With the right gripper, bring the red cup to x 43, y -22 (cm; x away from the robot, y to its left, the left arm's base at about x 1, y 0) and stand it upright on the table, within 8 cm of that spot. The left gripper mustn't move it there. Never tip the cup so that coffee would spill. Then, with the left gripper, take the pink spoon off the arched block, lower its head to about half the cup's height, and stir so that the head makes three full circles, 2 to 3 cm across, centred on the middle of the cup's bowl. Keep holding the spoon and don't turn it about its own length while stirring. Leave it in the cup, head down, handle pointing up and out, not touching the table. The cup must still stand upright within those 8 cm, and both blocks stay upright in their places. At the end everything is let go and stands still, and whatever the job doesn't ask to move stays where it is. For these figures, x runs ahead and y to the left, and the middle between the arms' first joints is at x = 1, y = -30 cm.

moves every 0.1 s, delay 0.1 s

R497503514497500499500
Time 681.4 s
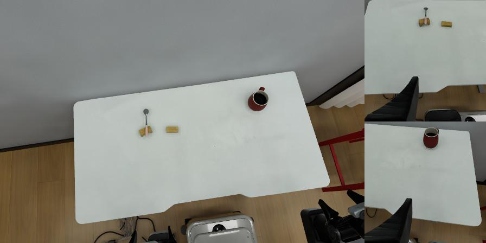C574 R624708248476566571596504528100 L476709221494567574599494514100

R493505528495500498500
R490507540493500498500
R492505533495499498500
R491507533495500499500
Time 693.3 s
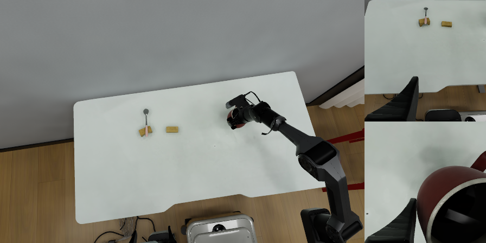C574 R564773332489598519585500552091 L476709221494567574599494514100

R465498472502492500490
R464499471502491500490
R465499472502491499490
R465500472501490499490
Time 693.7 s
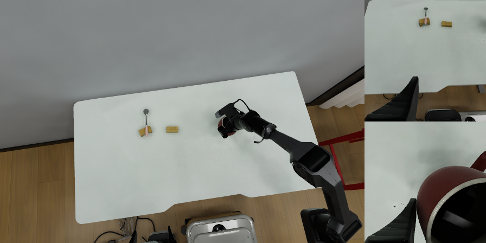C574 R553774322487598518581500559091 L476709221494567574599494514100

R465502472501489499490
R466504473501489499490
R467509473501487499490
R469512475501487499490
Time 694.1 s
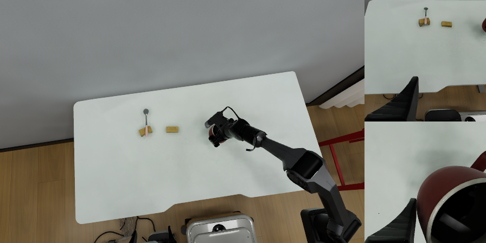C574 R542774314485597517574499567091 L476709221494567574599494514100

R473512478501487499490
R479509484501489500490
R484509489501493500490
R486510493501496501490
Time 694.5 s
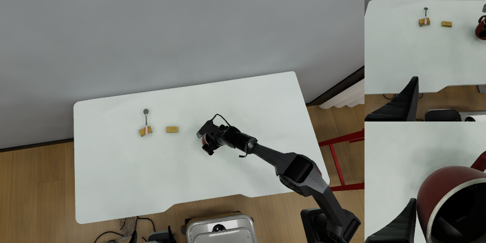C574 R535778307485598515565499576091 L476709221494567574599494514100

R488510494
R490510495
R492507495
R492506497
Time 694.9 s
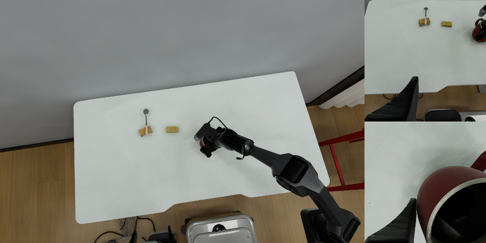C574 R533782305484598515563499577091 L476709221494567574599494514100

R493506498
R494506499
R495506498
R495506498
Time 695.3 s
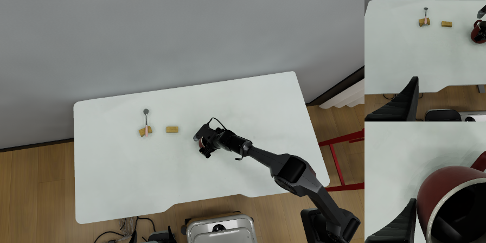C574 R532784305483597515563499577091 L476709221494567574599494514100

R496506498
R497506497
R497506496
R498506496
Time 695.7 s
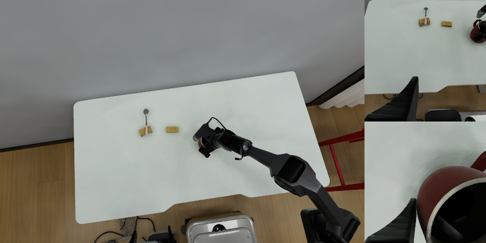C574 R531784306483597516563499577091 L476709221494567574599494514100

R498506496
R498506496
R498506496
R499505496
R500505497
R502505497
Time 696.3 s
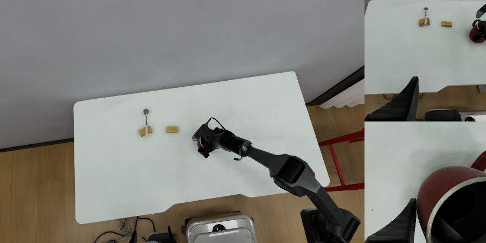C574 R530784306482597516563499577091 L476709221494567574599494514100

R502505497
R502505497
R502504498
R502504498
R502504498
R502504498
R502503498
R502503498
R502503498
R502503498
R502503498
R502503499
R502502499
R502502499
R502502499
R502502499
R502502499
R501502499
R501502499
R501502499
R501502499
R501502499
R501502499
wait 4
R501501499500499499514 L497506513499501502500
R501501499500499499510 L495512527498502503500
R501501499500499499508 L493517537498503504500
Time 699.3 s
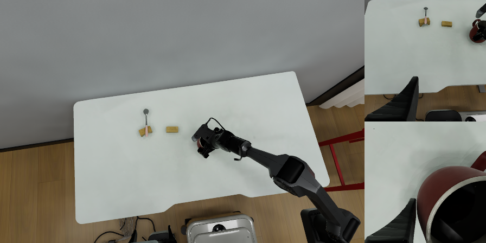C574 R530784305482597516563499578095 L476710222494568573599495513100

R501496502 L492518541499503504500
R500493505 L491519542499503504500
R500493504 L491519541499503504500
R501486503 L491520541500503504500
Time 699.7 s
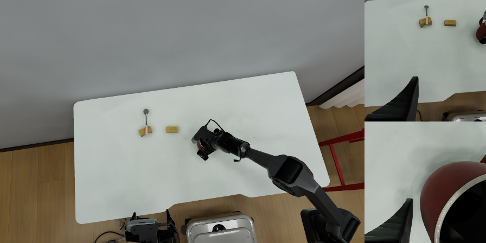C574 R530786304483597515562499578099 L474716235493570571599499510100

R502479502 L491520541501504504500
R503475501 L491521541502503503500
R506467499 L492521540502503503500
R509462498500501500500 L491522540502501503500
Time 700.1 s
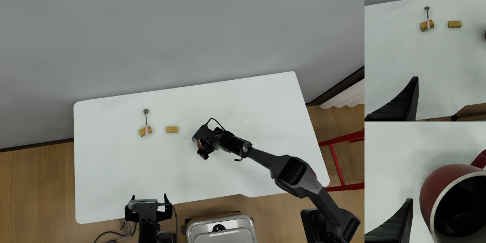C574 R530780304482597516562498578099 L471724248493571570600504506100

R511457497 L491522539502501503500
R515457499501502502500 L493522539502501504460
R519458500502503504500 L493522539503502505460
R523461502503504505500 L493522539503501505460
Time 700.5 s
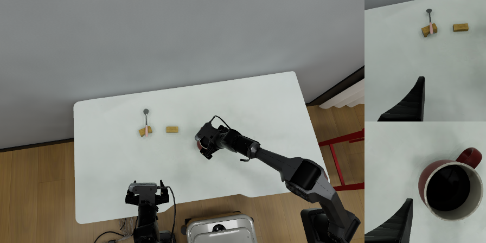C574 R533767303481597517563498578099 L468732260492571570600508504076

R525463504504505507500 L493520540504501506464
R526463505505505508500 L493520541504500507477
R527465504506505509500 L493521540504500507492
R529466502507505510500 L493522539504500508500
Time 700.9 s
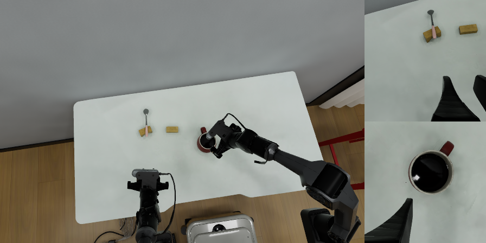C574 R541755303477595522566499575099 L467741271489571570599514501031

R531468500507506510500 L494523538504500508500
R531470499507506510500 L495523537503500509500
R532472497508506510500 L495525537503499509500
R533474495508506510500 L496526536504499509500
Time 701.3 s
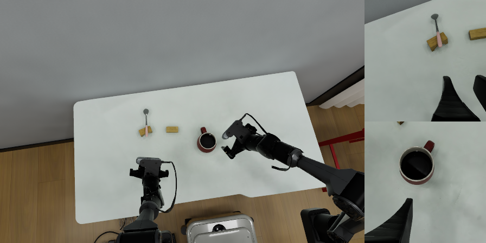C574 R552745302470590530570500571099 L466750283484568571597523501031

R534476493508506510500 L496526535504499509500
R535478491508507510500 L497525535504499510500
R536480490509507510500 L497526535504499510500
R535482489509507510500 L497526534504499510500
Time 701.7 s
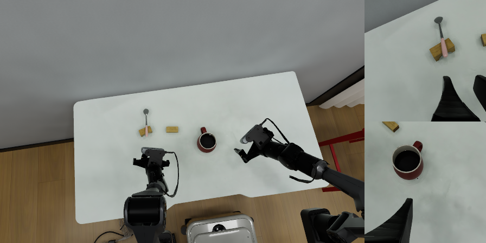C574 R564738298464584539574501567099 L465759294477564573595532501031

R535484487509507510500 L497525534504498509500
R535486486509507510500 L497524535504497508500
R534488486509506509500 L497521534504497507500
R524490491507505507500 L497514524503497506500
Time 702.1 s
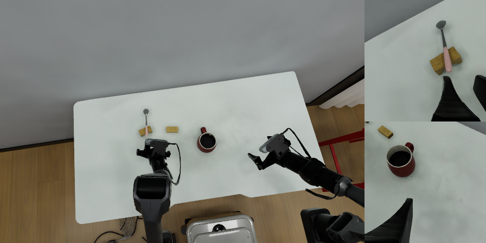C574 R576734292459577549578502562099 L465769306470560575591541503031

R519492493506505506500 L498507512502498504500
R516494493506504505500 L499502504
R516495493505504505500
R515496494505503504500 L500499502
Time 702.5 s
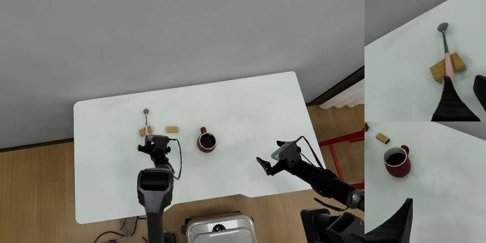C574 R582732288457572555580503559099 L464772310467558575590544505031

R512496496504503504500 L500498502
R510496497504502503500
R508496498503502503500
R508496498503502502500
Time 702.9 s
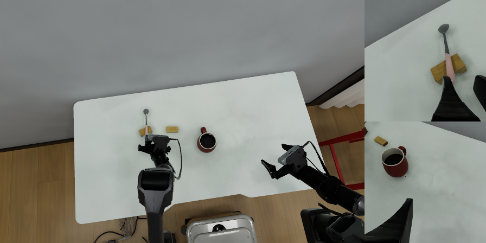C574 R586732286456568558582503557099 L464771310467557575589545506031

R508496498503502502500
R508496498503502502500
R506497500502502502500
R503497501502502502500
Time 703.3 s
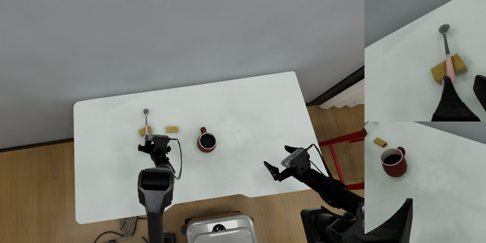C574 R588731285456567560582503557099 L464771310466557575589545506031

R501497502
R501497502
R501497502
R500498502
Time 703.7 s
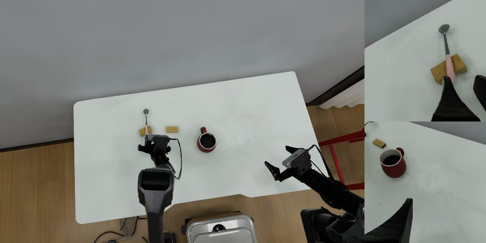C574 R589731285456566561583503556099 L464771310466557575589545506031

R500498502
hold
hold
hold
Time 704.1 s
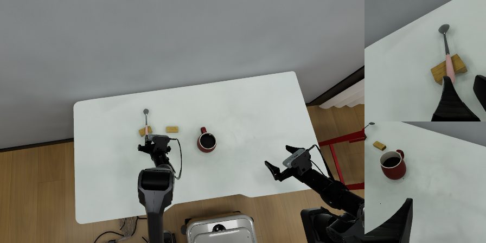C574 R589731285456565562583503556099 L464771310466557575589545506031

L496508503504501500500
L491515507507501500500
L488519510507501500500
L486519512506501500500
L487515511504500499500
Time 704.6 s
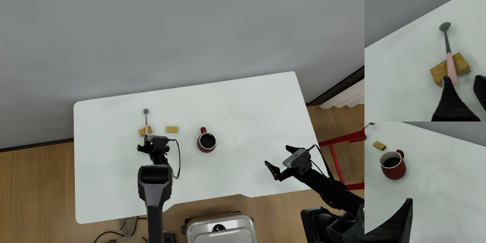C574 R589731285456565562583503556099 L462776312466553578589545508031

L490512510
L493509507
L495506505
L496504502
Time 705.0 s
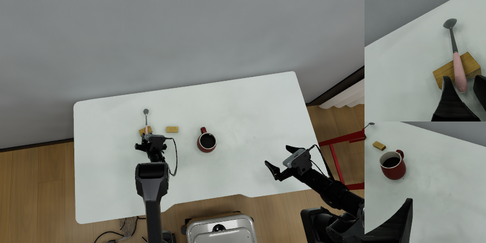C574 R589731285456565562583503555099 L459781315466551579589545509031

L497502501
L498501501
L498501501
L498501500
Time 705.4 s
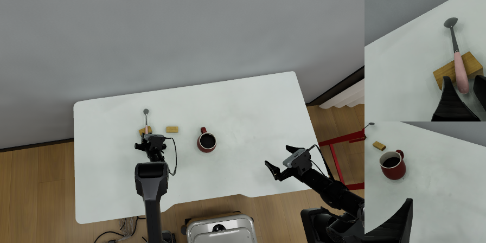C574 R589731285456565562583503555099 L459781315466550579589545509031

L498501500
hold
hold
L500500500500500500469
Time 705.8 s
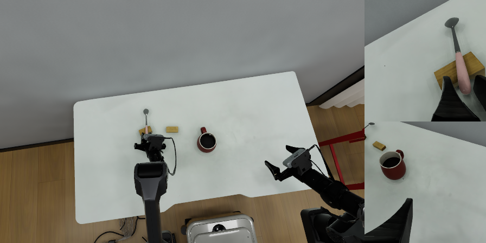C574 R589731285456565562583503555099 L458781315467550580589544509031

L500501500500500500469
L500500500500500500484
L500500500500500500489
L500500499500500500489
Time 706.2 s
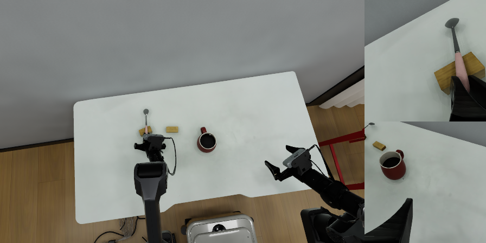C574 R589731285456565562583503555099 L458781315467550580589544509012

L500501499500500500489
L502492499498500500490
L503483500497499500490
L506467499494497500490
L509454499492496500490
L508465498494497499490
L506482497496498499490
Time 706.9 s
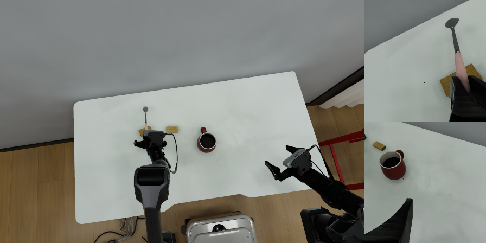C574 R589731285456565562583503555099 L459771316465554576589545510012

L503496496
L503500496
L503499497
L503498497
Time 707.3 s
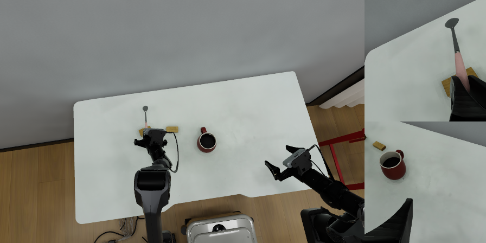C574 R589731285456565562583503555099 L460769316464556575589545510012

L503498498
L502498499
hold
hold
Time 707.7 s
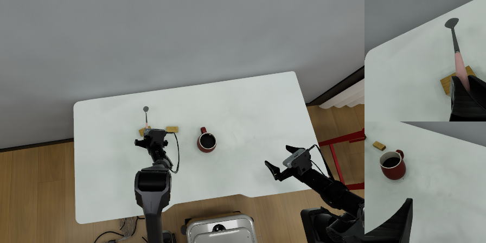C574 R589731285456565562583503555099 L460768315464556574589544509012

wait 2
L505494499497508500490
L510488497493515500490
L516483496491521500490
L520482496491523500490
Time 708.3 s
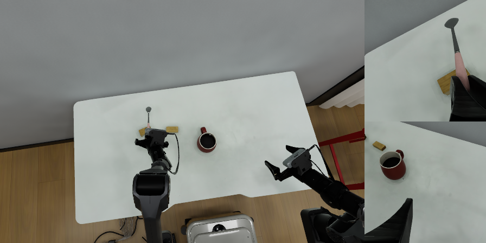C574 R589731285456565562583503555099 L463766315471560575590544500012

L524481495490524501490
L527480494490524501490
L529479493490524502490
L530478492490524503490
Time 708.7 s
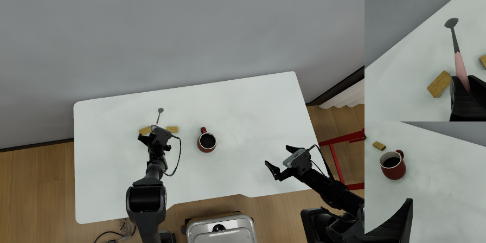C574 R589731285456565562583503555099 L471759314491567573586542472012

L531477491489523505490
L534476491489522506490
L536473493489522507490
L535470494490521509490
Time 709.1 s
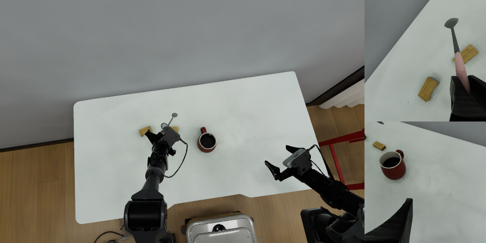C574 R589731285456565562583503555099 L482751310505576565575540447012

L535469493490521511490
L534469492490519513490
L533470492490517514490
L532471491490516515490
